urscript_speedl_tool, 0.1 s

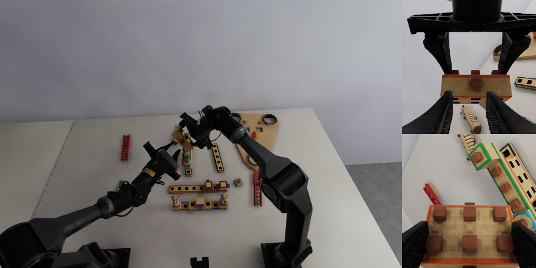R -65 650 503, -49 80 35, 62 60 -50, 77. L -115 622 422, 46 20 87, 62 63 -47, 31. Camera 887, -2 79 62, 100 3 0

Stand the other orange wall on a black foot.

speedl(in_tool([0.000, 0.000, 0.000, -0.01, 0.04, -0.03]), a=5) # right
rq_move(164) # right
speedl(in_tool([-0.001, 0.031, 0.004, -0.06, -0.01, -0.05]), a=5) # left
rq_move(177) # left
